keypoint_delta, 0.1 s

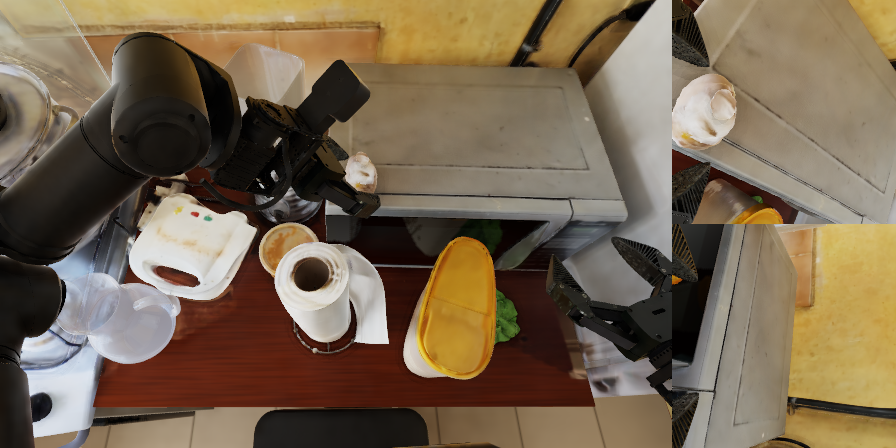R 336 490 214, -28 28 92, 96 2 29, 95. L 44 514 329, 56 76 33, 51 0 -86, 85. Camera 816, 0 90 44, 100 0 0

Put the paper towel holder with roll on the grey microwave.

L498501501500502495496501503
